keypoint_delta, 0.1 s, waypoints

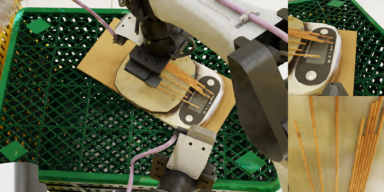R -7 658 332, 2 100 -1, 57 0 82, 79. L 52 650 182, 37 39 84, 92 -1 -40, 0. Camera 737, -6 92 38, 100 6 0

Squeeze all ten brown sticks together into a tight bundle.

R501522501494500497500500504 L500499501501501499501501499
